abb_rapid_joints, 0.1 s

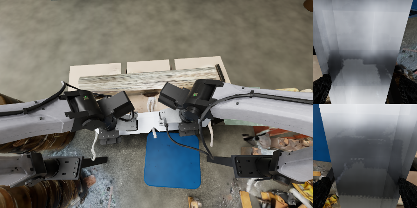R joints 61 110 75 -56 3 -36, 176 -108 551, 3 -4 -100, 100 9 3, 88. L joints -58 97 57 -51 -2 26, 150 168 546, 3 2 -100, -100 -9 -3, 89. Camera 57 3 1065, 35 0 -94, -1 -100 0
T_ROB_R: MoveAbsJ [60.5,110.1,75.4,-56.2,2.8,-35.6], vmax, fine, tool0;
T_ROB_R: g_MoveTo 87.8;
T_ROB_L: MoveAbsJ [-58.2,96.8,57.3,-50.6,-2.2,25.7], vmax, fine, tool0;
T_ROB_L: g_MoveTo 89.0;

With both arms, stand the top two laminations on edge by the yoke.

T_ROB_R: MoveAbsJ [60.8,110.2,75.1,-54.3,2.7,-35.3], vmax, fine, tool0;
T_ROB_R: g_MoveTo 88.1;
T_ROB_L: MoveAbsJ [-57.9,97.4,57.2,-48.3,-2.0,25.9], vmax, fine, tool0;
T_ROB_L: g_MoveTo 88.0;
